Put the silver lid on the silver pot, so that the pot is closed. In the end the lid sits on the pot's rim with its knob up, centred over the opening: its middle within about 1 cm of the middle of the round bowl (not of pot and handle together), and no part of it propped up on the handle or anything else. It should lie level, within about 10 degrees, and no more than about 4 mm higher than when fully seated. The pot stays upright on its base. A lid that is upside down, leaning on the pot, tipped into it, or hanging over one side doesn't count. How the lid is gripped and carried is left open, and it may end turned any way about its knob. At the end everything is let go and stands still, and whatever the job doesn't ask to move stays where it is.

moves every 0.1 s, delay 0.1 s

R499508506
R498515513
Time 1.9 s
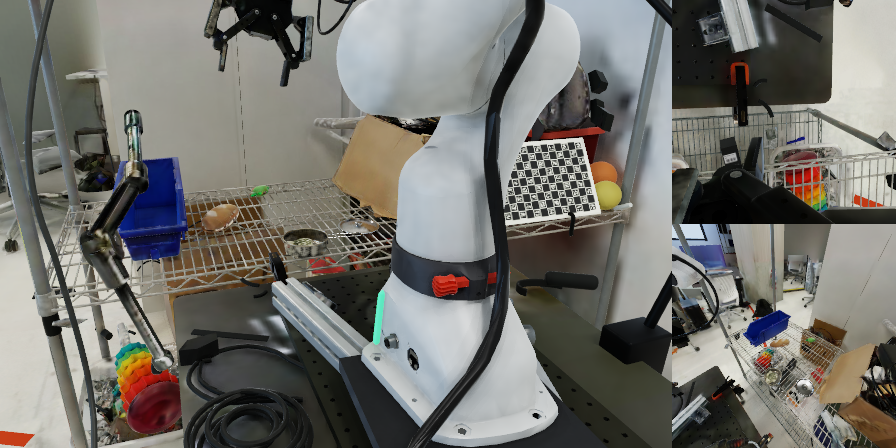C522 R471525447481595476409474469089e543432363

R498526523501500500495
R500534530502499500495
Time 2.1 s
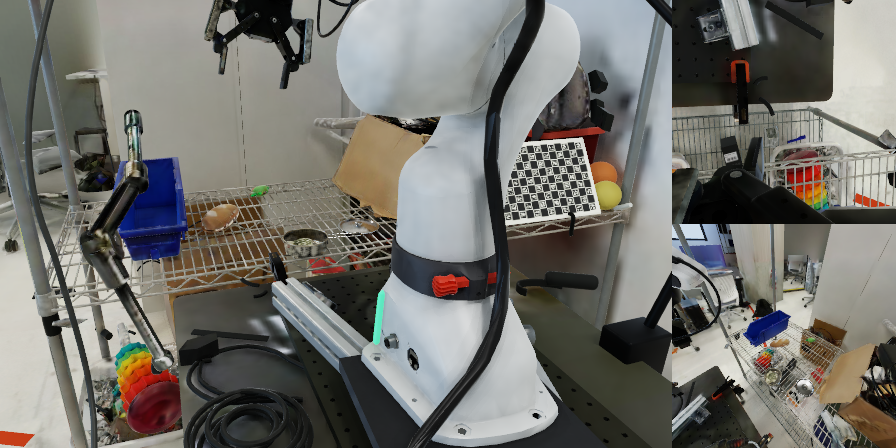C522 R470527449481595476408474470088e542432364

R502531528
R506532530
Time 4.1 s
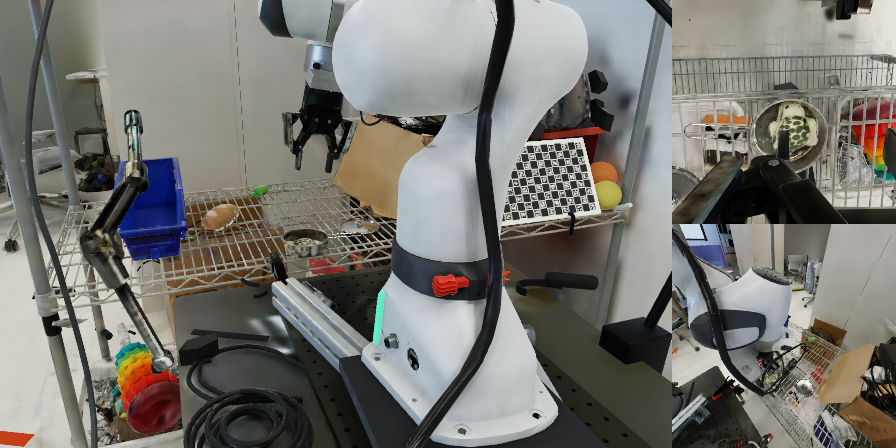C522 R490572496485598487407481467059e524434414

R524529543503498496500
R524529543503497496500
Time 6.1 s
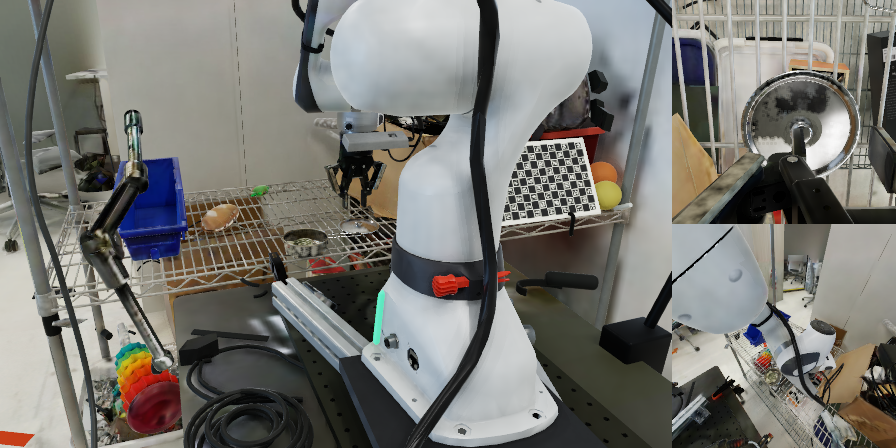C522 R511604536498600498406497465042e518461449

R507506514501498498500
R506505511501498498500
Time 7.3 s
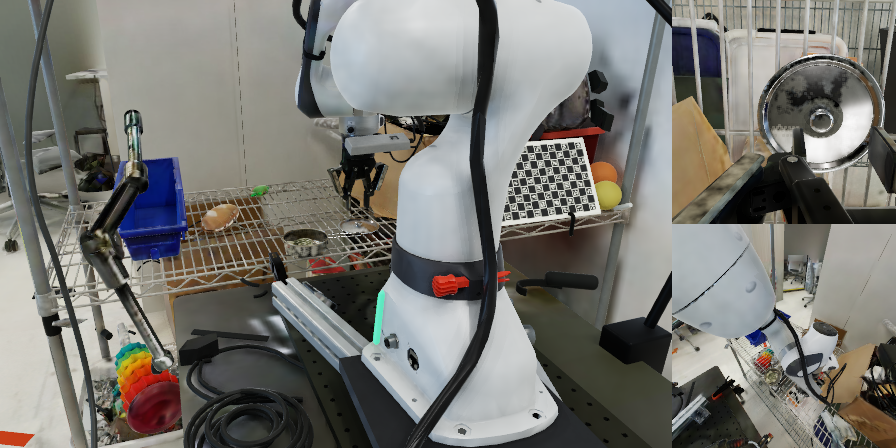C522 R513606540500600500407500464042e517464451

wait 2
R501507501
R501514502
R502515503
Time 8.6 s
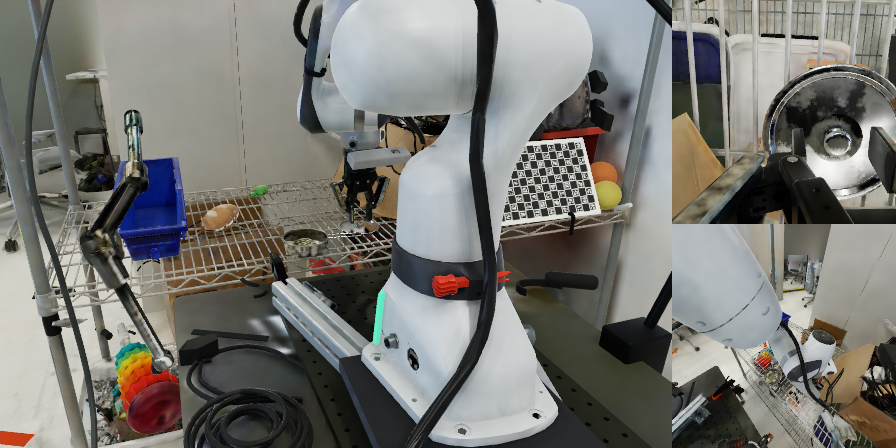C522 R515615540502600499407501463042e517470455

R495506502
R495504502
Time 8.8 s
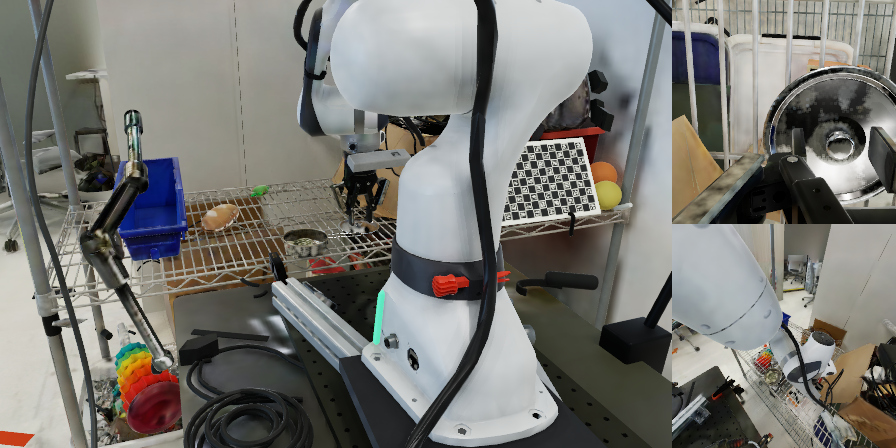C522 R515616540502600499407501463042e517470455

R495502502
R495501502
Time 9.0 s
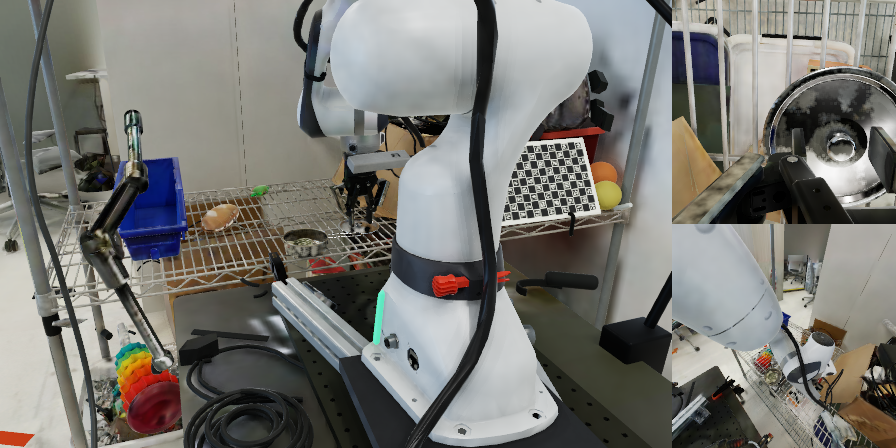C522 R515616540502600499407501463042e516471455

R495501502
R495501501
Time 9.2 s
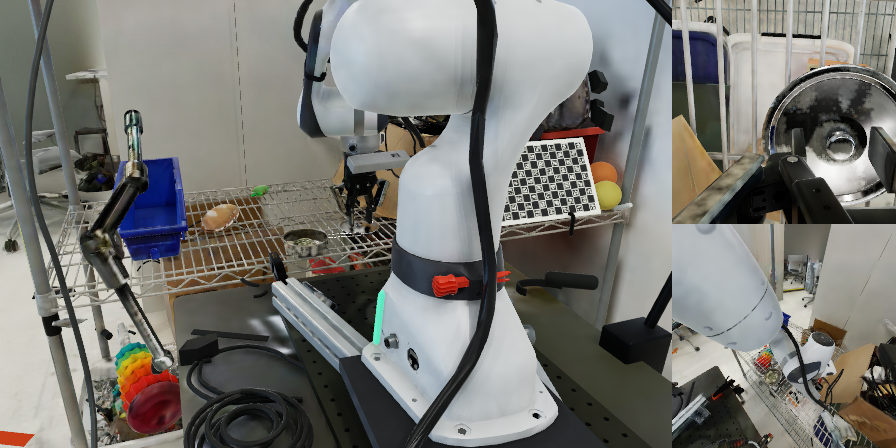C522 R515616540501600499407501463042e517471455

R497501501
R498501500
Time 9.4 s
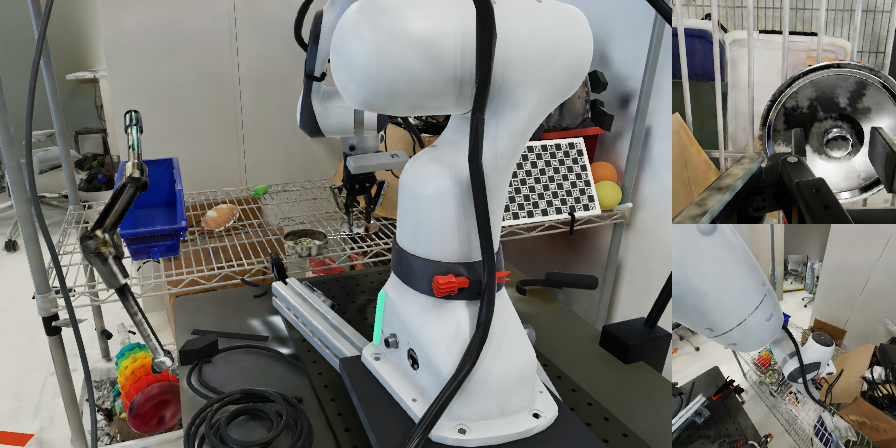C522 R514616540501600500407500463042e517471456

hold
hold
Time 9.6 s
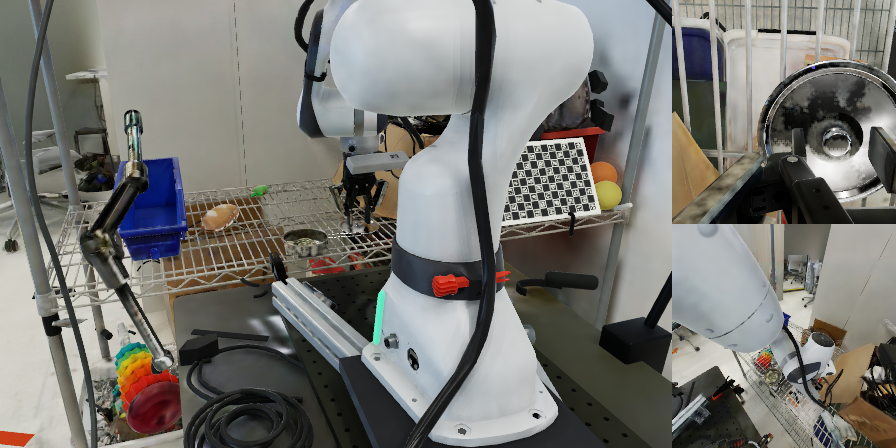C522 R514617540500600500407500463042e517471456

hold
hold
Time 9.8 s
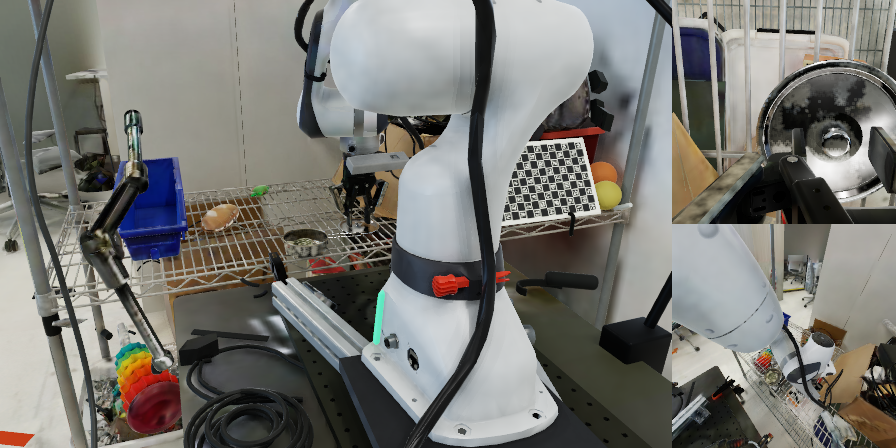C522 R514617540500600500407500463042e517471456

hold
R500499500500500500460
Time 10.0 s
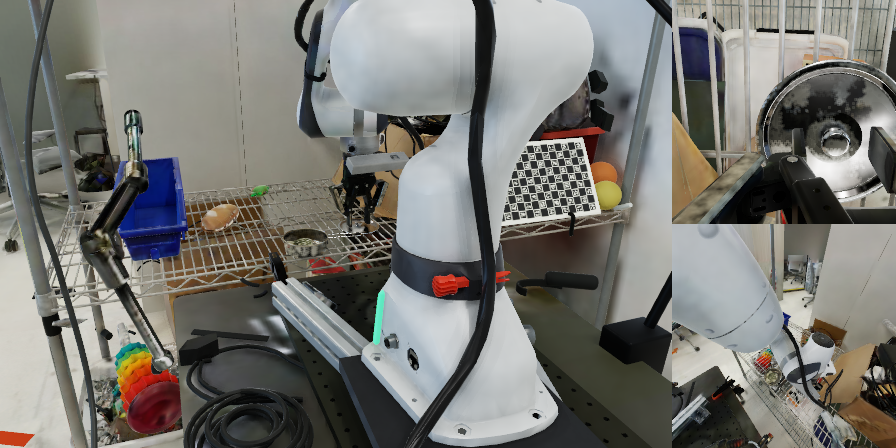C522 R514617540500600500407500464042e517471456

R500499500500500500460
R500499500500500500460
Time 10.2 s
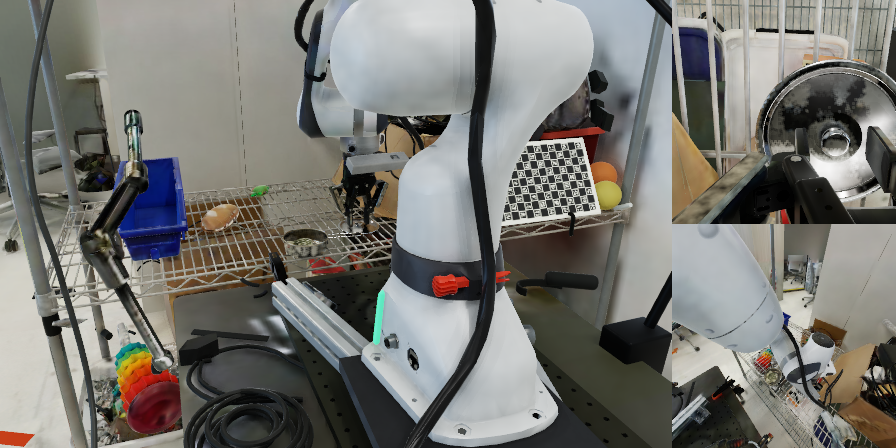C522 R514617540500600500407500464034e517471456

R500499500500500500471
R500499500500500500480
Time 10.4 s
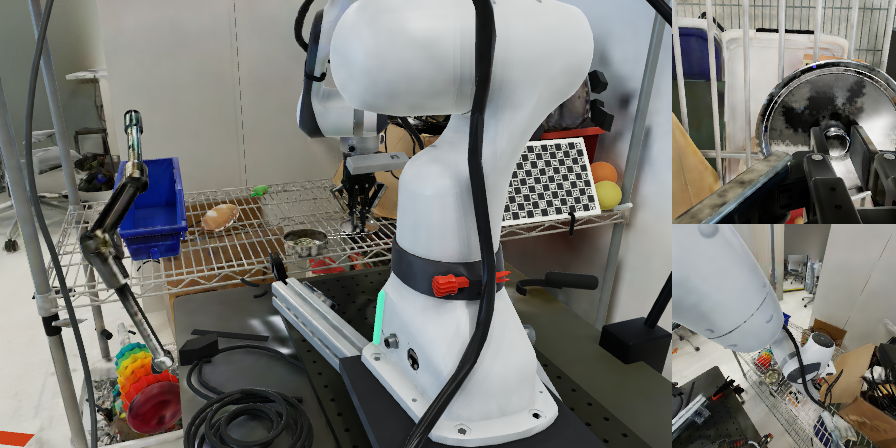C522 R514617540500600500407500464019e517471456

R500499500500500500482
R500499500500500500482
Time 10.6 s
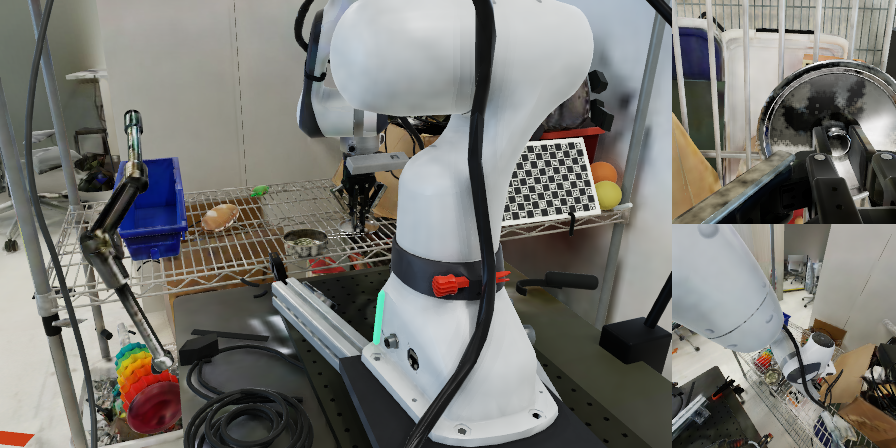C522 R514617540500600500407500464017e517471456

R500499500500500500482
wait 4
R500492499
R499484499
R496469496
R493457492
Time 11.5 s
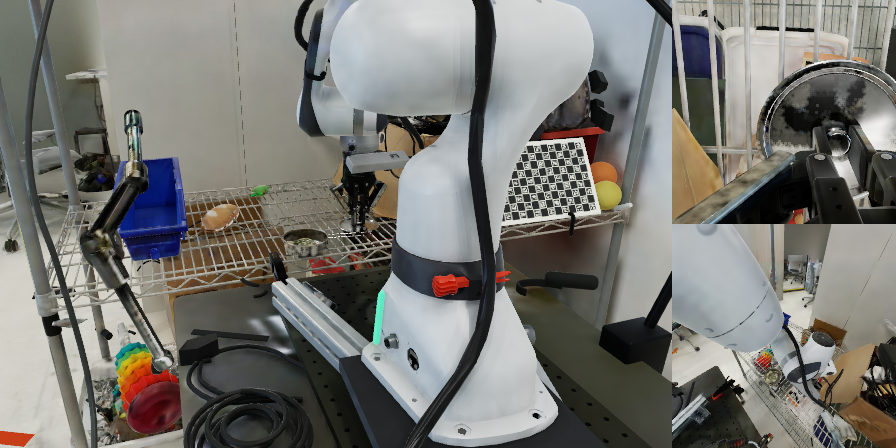C522 R513615541500600501407500464017e517470455

R481451478
R470449464
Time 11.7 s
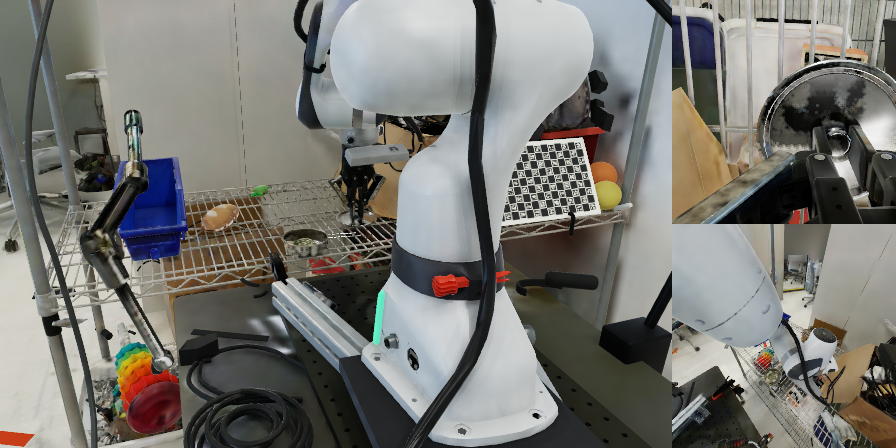C522 R512610543499600502407500463017e517468454

R463461455497501498490
R462473451497501497490
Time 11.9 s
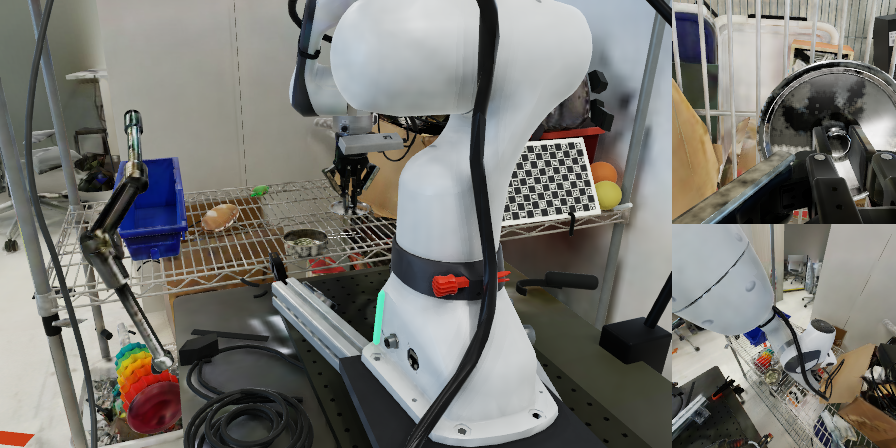C522 R507604540498600502407499462017e516463450

R467484452497502497490
R473492455498502496490
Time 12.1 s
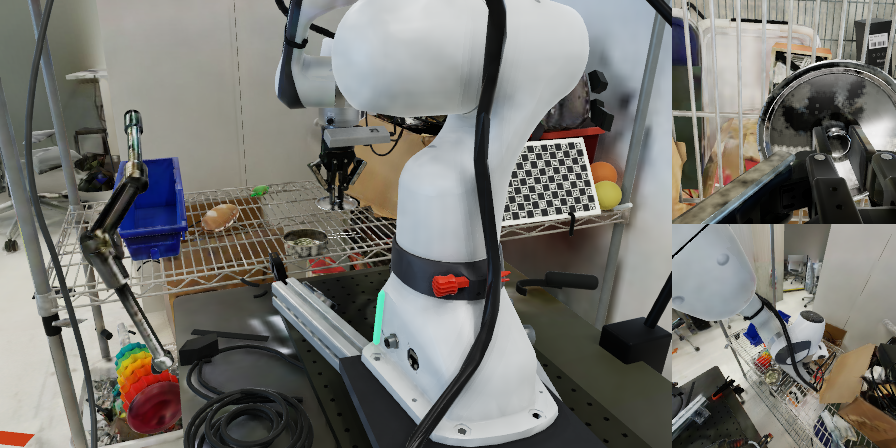C522 R499600535497600501407498462017e514459446

R479495461499502496490
R483496467500502496490
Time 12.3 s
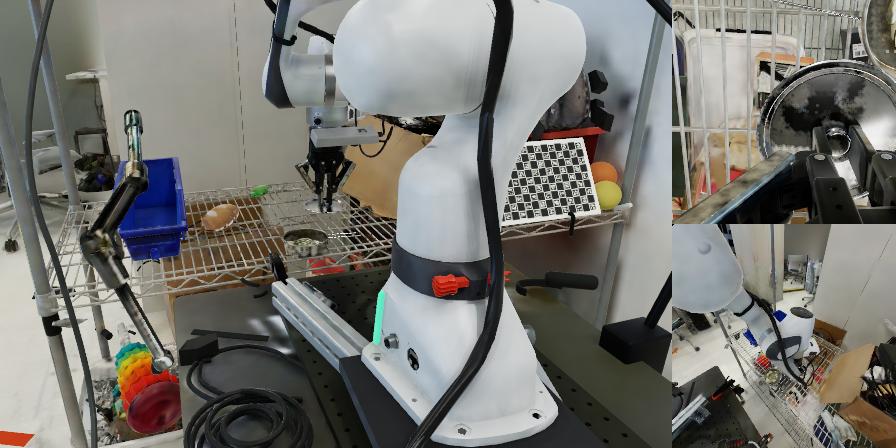C522 R493600529497600500407497462017e511457444

R487496473500501497490
R494495480500501497490
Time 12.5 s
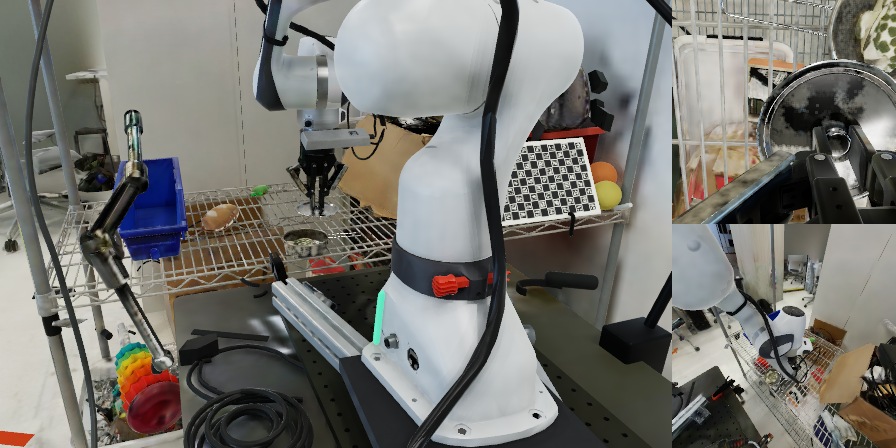C522 R489600525497600499407497463017e510456442

R497494484501501497490
R498495485501502497490
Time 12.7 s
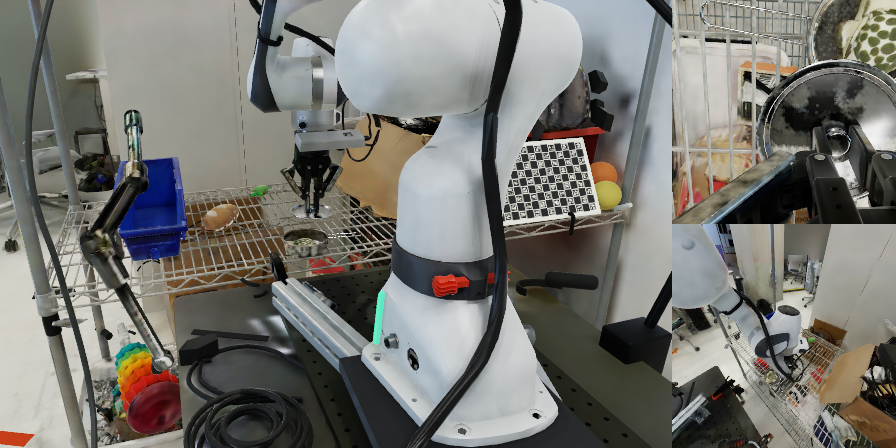C522 R487600523498600499407497462017e509455441

R497495485501502497490
R496495486501501497490
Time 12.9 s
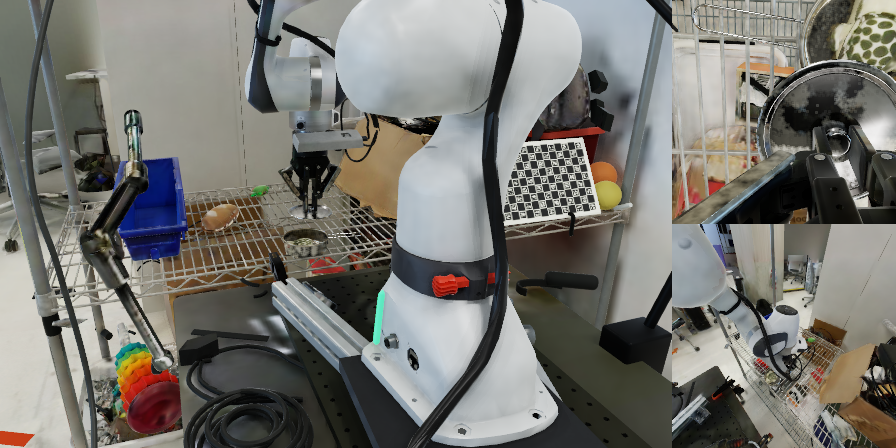C522 R486600522498600499407497463017e508455440

R497495487501501497490
R497495487501501497490
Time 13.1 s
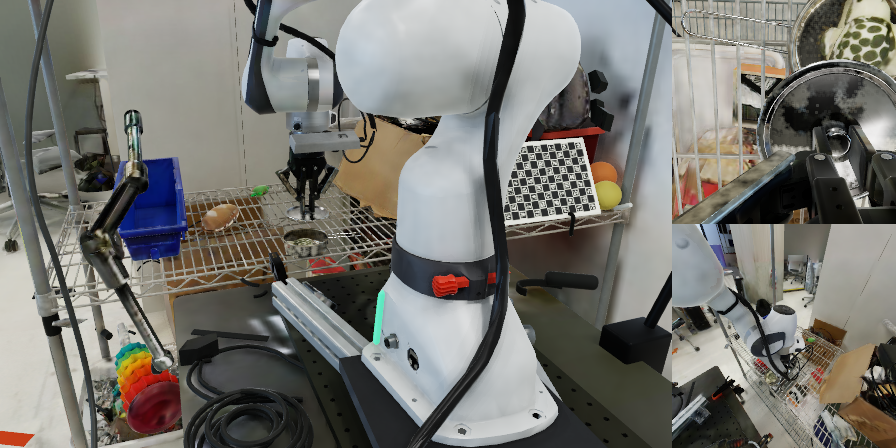C522 R485601521498600499407498463017e508454440

R498495487500501497490
R499495488500501497490
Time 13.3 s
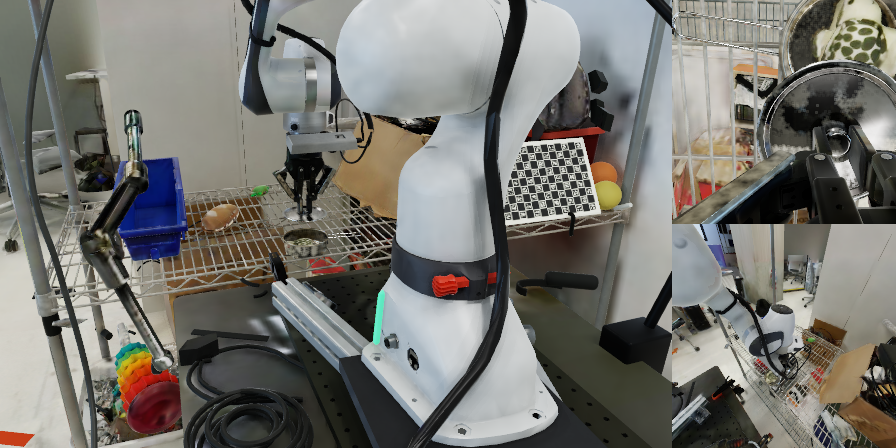C522 R483601520498600499407498463017e507454439

R502495490501501497490
R504495492501501497490
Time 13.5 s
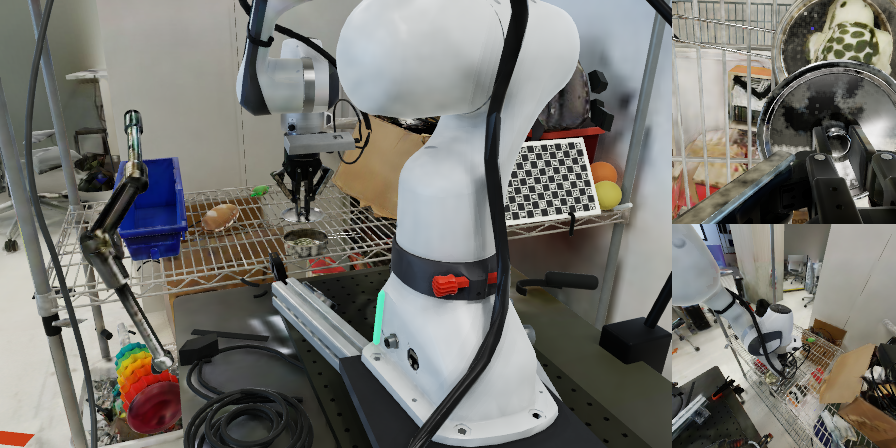C522 R482601519498600499407498463017e507454439

R505495493501501497490
R505494493501501497490
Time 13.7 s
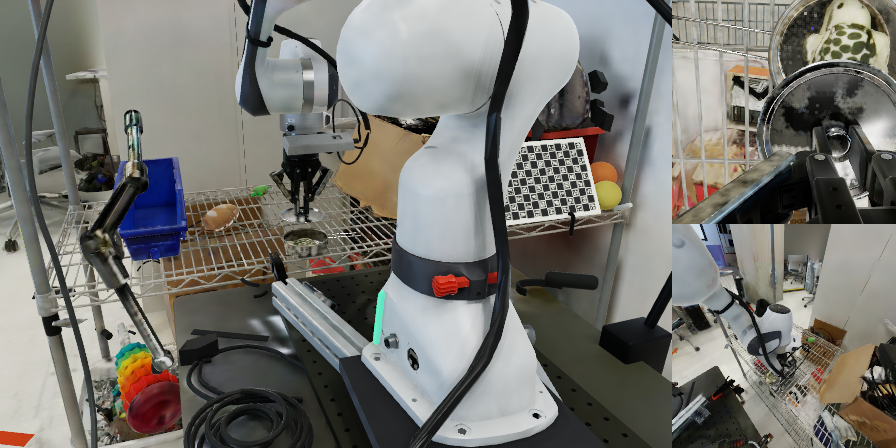C522 R482601518498600499407498463017e507454439

R505494494501501497490
R504495494
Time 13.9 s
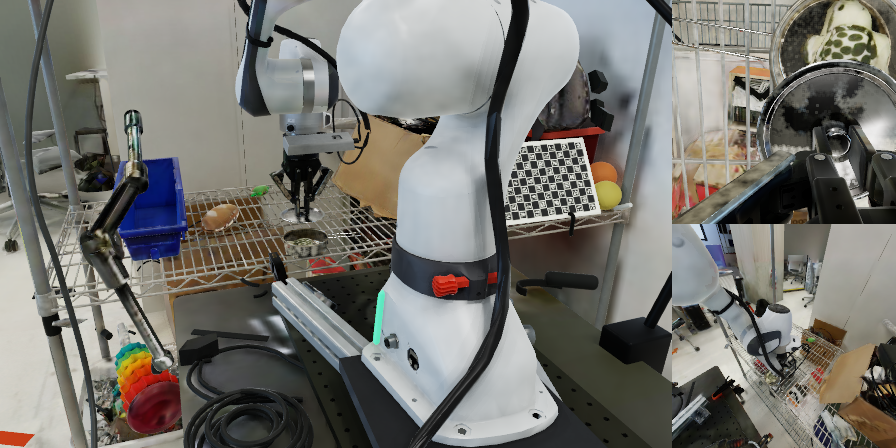C522 R482601518499600499407499463017e507454439

R503496496
R502498498
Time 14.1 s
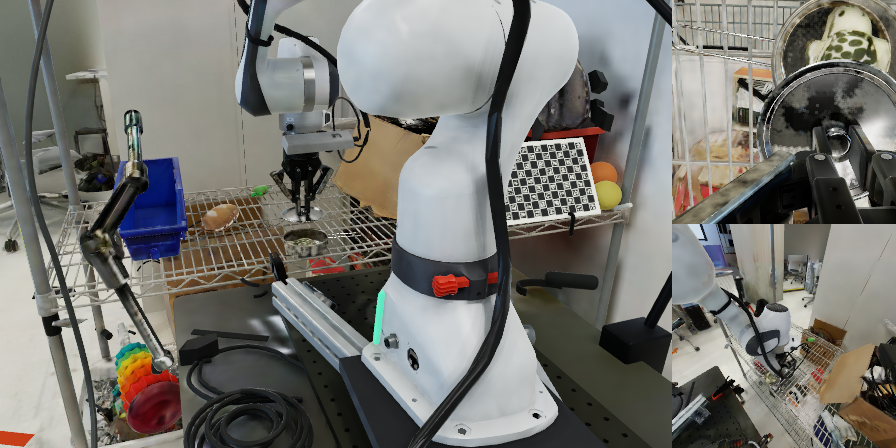C522 R483600517500600500407500463017e507453438

hold
hold
